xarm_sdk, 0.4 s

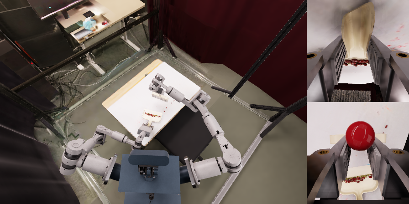R 567 -38 271, 43 -13 -89, -38 -92 -5, 21. L 378 45 26, 63 -16 -76, 24 97 0, 25. Camera -102 -26 1373, 46 3 -89, 3 -100 -1
right.set_servo_cartesian([566.5, -37.5, 270.7, -176.9, -26.4, -23.8])
right.set_gripper_position(217)
left.set_servo_cartesian([378.1, 44.5, 26.3, 179.9, 40.2, 165.8])
left.set_gripper_position(265)

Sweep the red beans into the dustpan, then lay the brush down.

right.set_servo_cartesian([645.6, -154.7, 241.4, -180.3, -24.3, -29.7])
right.set_gripper_position(0)
left.set_servo_cartesian([378.1, 44.7, 26.3, 179.7, 40.2, 165.7])
left.set_gripper_position(0)
